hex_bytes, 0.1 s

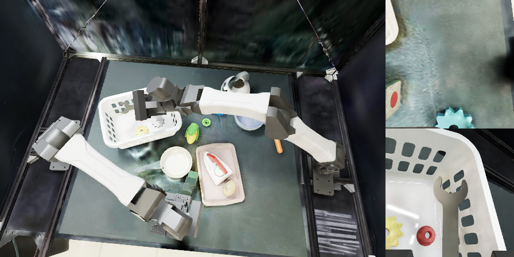R -144 748 432, -74 62 26, -10 -49 87, 20. L -74 802 52, 28 96 -7, -22 -1 -97, 73. Camera 832, 2 91 41, 100 -2 0

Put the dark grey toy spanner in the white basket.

7D17C28298197EF7F6FFF7E67F582B8117E97FF033
